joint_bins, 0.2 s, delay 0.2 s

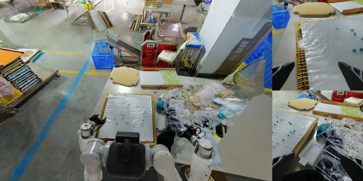R joints -144 -60 168 -129 36 43 62, 260 -405 306, 76 32 -57, 39 -92 1, 80. L joints 114 -82 -125 -133 10 50 -54, 357 315 180, 79 -19 -58, -23 -97 0, 80. Camera -109 -45 1216, 63 3 -78, 7 -100 2

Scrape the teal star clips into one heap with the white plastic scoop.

135 126 111 113 125 152 101 177 125 136 119 134 123 128 121 255
